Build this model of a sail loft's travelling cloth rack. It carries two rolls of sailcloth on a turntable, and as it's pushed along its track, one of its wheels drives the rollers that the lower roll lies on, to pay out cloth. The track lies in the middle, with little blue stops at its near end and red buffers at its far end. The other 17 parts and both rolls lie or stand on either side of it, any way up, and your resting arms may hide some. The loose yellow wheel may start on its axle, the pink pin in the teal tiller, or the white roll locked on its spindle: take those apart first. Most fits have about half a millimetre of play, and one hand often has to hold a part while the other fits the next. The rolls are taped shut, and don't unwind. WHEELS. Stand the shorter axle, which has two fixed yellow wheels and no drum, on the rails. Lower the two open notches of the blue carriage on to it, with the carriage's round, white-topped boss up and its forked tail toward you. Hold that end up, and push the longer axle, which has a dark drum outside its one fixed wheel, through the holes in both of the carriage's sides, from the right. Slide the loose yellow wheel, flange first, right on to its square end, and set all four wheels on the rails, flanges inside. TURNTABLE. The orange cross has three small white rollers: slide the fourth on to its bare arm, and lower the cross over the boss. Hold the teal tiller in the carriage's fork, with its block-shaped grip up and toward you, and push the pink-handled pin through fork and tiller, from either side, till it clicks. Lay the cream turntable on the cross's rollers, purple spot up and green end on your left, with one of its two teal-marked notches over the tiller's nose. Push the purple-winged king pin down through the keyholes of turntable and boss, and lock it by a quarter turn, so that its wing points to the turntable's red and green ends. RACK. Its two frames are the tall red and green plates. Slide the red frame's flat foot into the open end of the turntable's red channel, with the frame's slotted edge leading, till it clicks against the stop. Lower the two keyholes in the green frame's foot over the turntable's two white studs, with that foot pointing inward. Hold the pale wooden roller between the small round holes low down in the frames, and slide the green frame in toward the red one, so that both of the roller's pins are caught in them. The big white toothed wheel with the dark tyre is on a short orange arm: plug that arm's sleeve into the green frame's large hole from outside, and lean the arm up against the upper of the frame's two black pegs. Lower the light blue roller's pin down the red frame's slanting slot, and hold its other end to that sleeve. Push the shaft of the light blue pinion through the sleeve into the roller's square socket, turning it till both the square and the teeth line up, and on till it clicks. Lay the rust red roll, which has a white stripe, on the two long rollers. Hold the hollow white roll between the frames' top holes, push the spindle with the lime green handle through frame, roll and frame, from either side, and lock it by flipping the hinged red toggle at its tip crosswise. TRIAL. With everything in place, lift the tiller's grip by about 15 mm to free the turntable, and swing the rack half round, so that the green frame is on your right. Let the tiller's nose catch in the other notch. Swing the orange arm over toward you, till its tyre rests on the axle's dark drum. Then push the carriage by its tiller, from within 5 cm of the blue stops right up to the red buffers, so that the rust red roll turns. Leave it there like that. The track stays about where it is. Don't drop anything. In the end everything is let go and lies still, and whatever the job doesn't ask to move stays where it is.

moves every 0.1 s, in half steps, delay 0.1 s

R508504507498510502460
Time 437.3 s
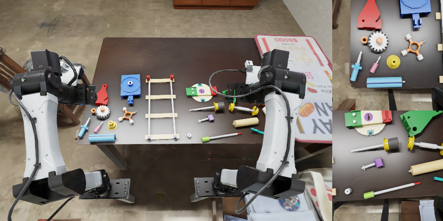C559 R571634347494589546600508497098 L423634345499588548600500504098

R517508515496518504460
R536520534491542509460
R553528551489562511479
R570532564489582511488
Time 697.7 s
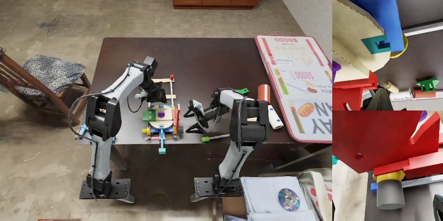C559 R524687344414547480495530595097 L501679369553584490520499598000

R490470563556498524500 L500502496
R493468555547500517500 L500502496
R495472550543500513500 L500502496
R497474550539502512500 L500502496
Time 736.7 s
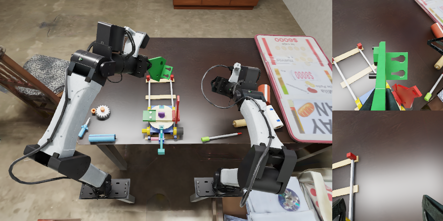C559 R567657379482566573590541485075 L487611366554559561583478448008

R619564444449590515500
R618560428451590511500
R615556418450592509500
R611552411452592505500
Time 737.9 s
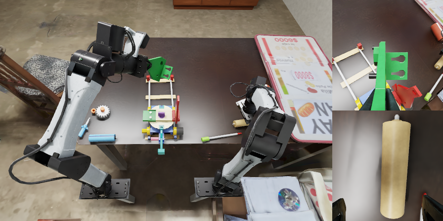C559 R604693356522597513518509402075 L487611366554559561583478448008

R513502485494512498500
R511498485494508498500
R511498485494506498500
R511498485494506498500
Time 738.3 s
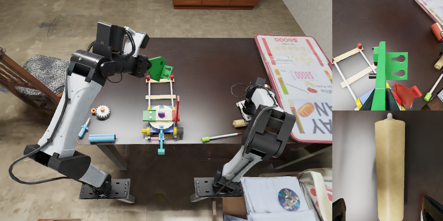C559 R605694356523597512516508402075 L487611366554559561583478448008

R511498485494506498500
R509500485494504498500
R503502488494502500500
R499504488494500500500
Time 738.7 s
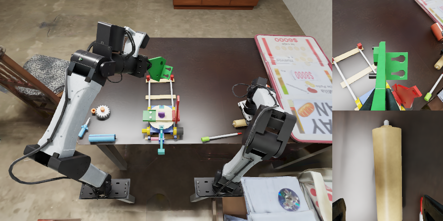C559 R606693355524596511514508401075 L487611366554559561583478448008

R497502492
R498502496
hold
hold
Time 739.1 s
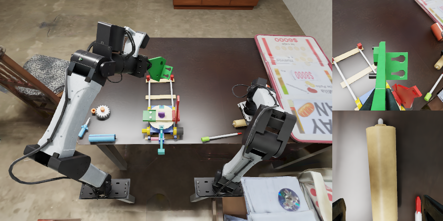C559 R606693354524597509513506401075 L487611366554559561583478448008

hold
R498500500500500502482
R498500500500500500482
R498500502500500500490
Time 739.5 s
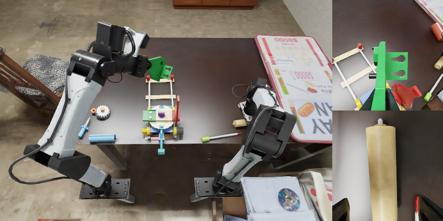C559 R606693354524597509513506401058 L487611366554559561583478448008

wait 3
R504512502
R508524501
R512540503
R514548505
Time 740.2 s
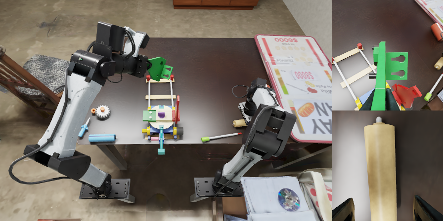C559 R606695353523597507513504401058 L487611366554559561583478448008

R514548505
R512546501
R510538501
R510534501
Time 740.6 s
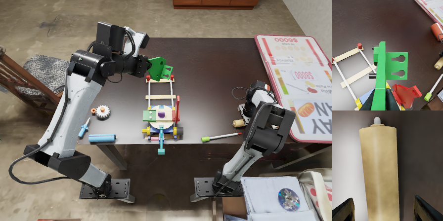C559 R608700354523597507512504401058 L487611366554559561583478448008

R508532501
R506528500
R506530498
R506530496
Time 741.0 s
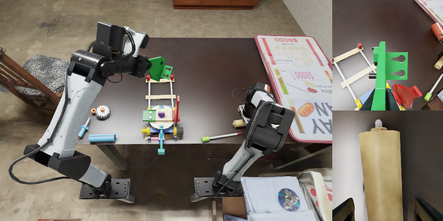C559 R609703355524597508511505401058 L487611366554559561583478448008

R504530496
R502526494
R502520496
R502516496
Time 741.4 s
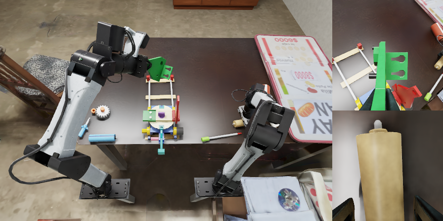C559 R609704355524597508511505401058 L487611366554559561583478448008

R502516494
R500516494
R500514496
R500508500
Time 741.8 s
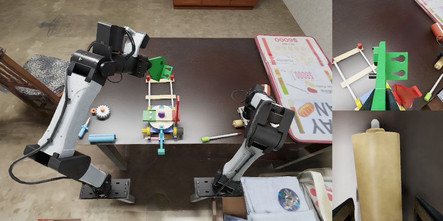C559 R609706354524597507512504401058 L487611366554559561583478448008

R500504502
hold
hold
hold
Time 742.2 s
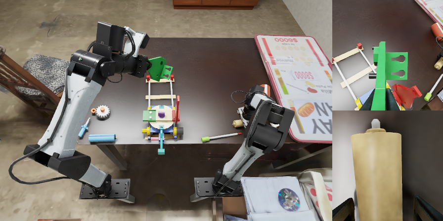C559 R610707354524597508513505401058 L487611366554559561583478448008

hold
R498500500500502502460 L498516496494496502493
R498500500500502502460 L494532494486490507493
R498500500500502502460 L481572485471476518493
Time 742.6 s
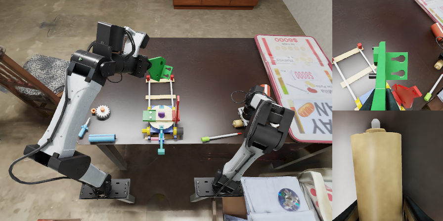C559 R610707354524597508513505401035 L487611366553559561583478449008

R498498500500502502465 L472612474456466529493
R498498500502500502465 L466648464442456538493
R498498502502500500465 L455674461433450544493
R500482502 L449682461431448549493
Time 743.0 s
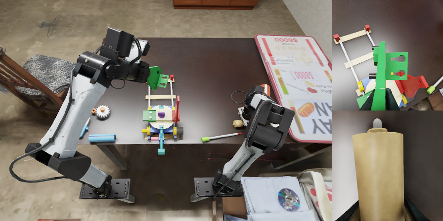C559 R610707354524597508513505401036 L484623361536575555592480467008

R500468502 L445682461431446551493
R496440504500496500490 L449660461441454546494
R490414505 L453636461450460539494
R467394512502482496490 L460610467464472530494
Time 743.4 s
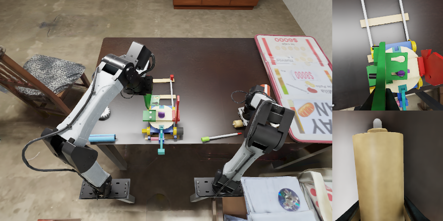C559 R609705354523597506513503401036 L480645358511592537599491492008

R441382518504470494490 L468594472473482524494
R401384516501450490490 L477578477479490519494
R375390516501436488490 L483566485487494515494
R364400503499428486490 L490546493493496512494
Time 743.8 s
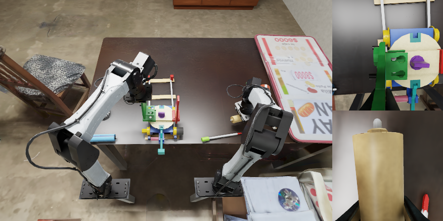C559 R596692358522597513533505406036 L477654356503596529600496500008

R365406489499424484490 L492536493495498510493
R370416466497422480490 L492524493495500510493
R372424448495420478490 L491524491495500510493
R378428434494418476490 L489524489493500510493
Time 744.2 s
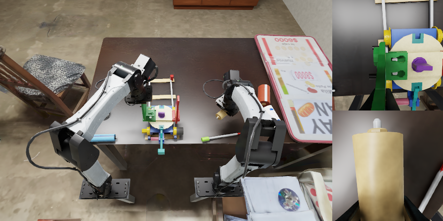C559 R571680358519595523568504427036 L477655356503595530600496501008

R383430425498416474490 L489524489493500510493
R396434414500414474490 L491522491493500510493
R406436406502414474490 L494516492495500508493
R421440401504414474490 L494512494494500504493
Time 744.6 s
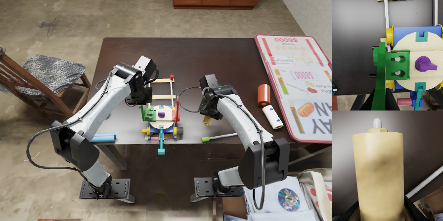C559 R549671347513594532594498466036 L476657355500596529600499500008

R431446396506412472490 L494512494494500504493
R446456401508412471490 L496510494494500502493
R456462411512412471490 L496508494
R458476447516416471490 L496506494
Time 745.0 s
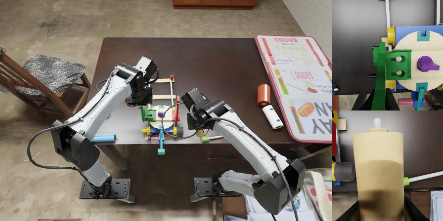C559 R534665331503592539599491514036 L476658355500596528600500500008

R455486479520418471490 L496502496
R448496509524424470490 L498500498
R438496532528428474490
R427494543533430480490
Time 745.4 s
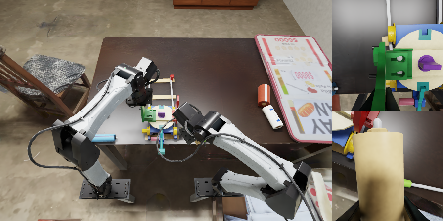C559 R527667327499591542583477551036 L476659355499596527600501500008

R419494547535432480490
R409494544539428479490
R401490542543424479490
R392488537549420477490
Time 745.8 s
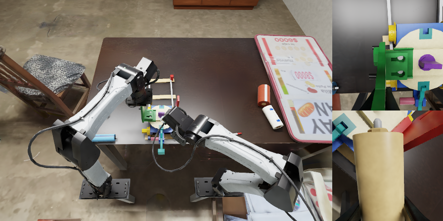C559 R515670330493587549556463574036 L476659355499596527600501500008

R388486533551418477490
R392482527551424479490
R399478524549432483490
R421470521543450489490
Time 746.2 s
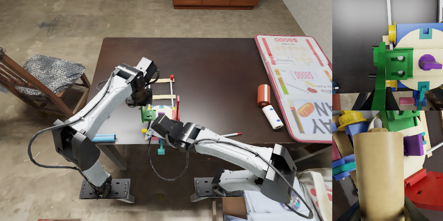C559 R501674331483581556517446583036 L476659355499596527600501500008

R439466518538464496490
R459464519530480500490
R473466516522490505490
R481470515518496507490
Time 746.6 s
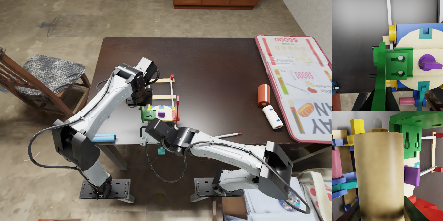C559 R495674332478577560501438579036 L476659355499596527600501500008

R483472513514498507490
R485474511515500509490
R485474511515500509490
R487476509512500507490
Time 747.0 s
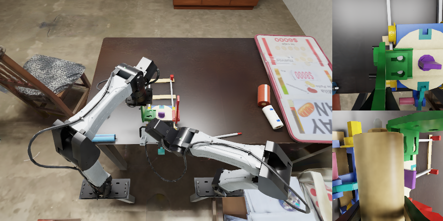C559 R494673333477575562501436577036 L476658355499596527600501500008

R492480506508500505490
R496486504504500506490
R498490502
R500492500
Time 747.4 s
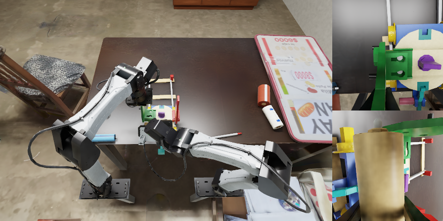C559 R493671333475572565502433575036 L476658355499596527600501500008

R502494500
R502494500
R502496500
hold
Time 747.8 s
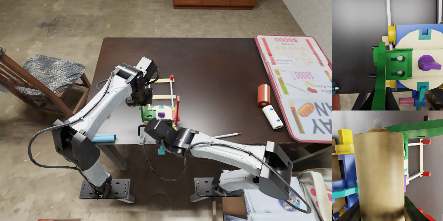C559 R493670334474571565502433574036 L476658355499596527600501500008

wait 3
L498504500500498500493
L496506502502496500493
L496512500
L496520498
L496524498
L498526500
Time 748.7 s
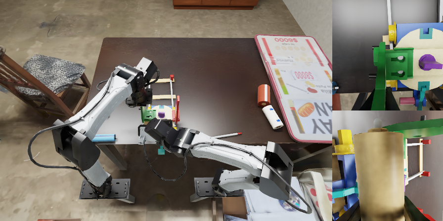C559 R493670334474571565503433574036 L476660354498597526600502500008

L500518504
L498518500
L498518500
L498516500
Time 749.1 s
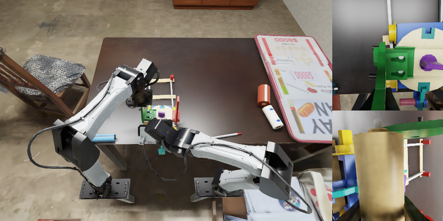C559 R493670333474571565502433574036 L476660355499596527600501500008

L498516500
L498516500
L498516500
L498516502
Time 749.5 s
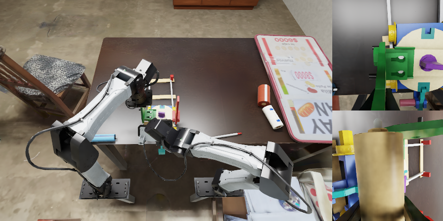C559 R493670333474571565502433574036 L476660354500596529600500500008

L498516502
L498516502
L498516502
L498516502
L498516502
L500504504498500500493
L500492504498504500493
L501490508
L499486510498506500493
L499486510
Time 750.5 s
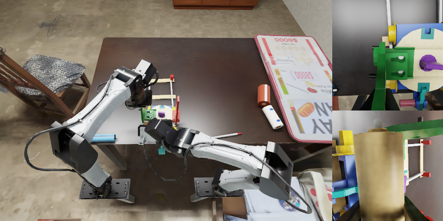C559 R493670333474571565502433574036 L476660355500596529600500500008

L496486506
L498482502
L498480502
L498480502
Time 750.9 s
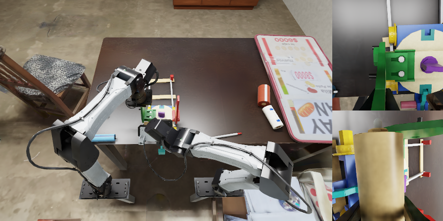C559 R493670333474572565502433575036 L475661355500596528600501499008

L498480502
L498484500
L498494498
L498502496
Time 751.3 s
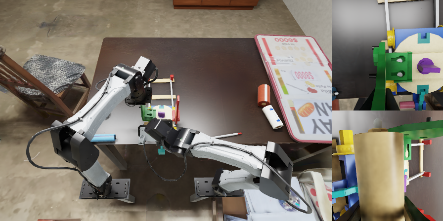C559 R493670333474572565502433575036 L476658356501596530600500498008

hold
hold
hold
hold
